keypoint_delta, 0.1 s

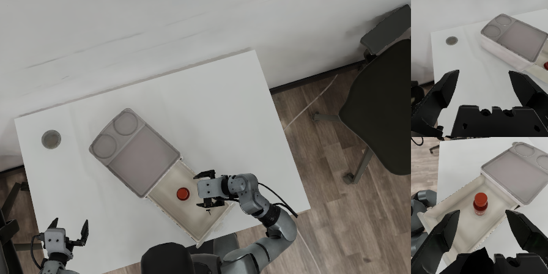R -34 1178 39, -77 63 -9, -11 1 99, 73. L -398 1145 -53, 7 57 82, 100 -1 -7, 82. Camera 1328, -1 99 17, 100 1 0

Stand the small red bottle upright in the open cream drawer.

done
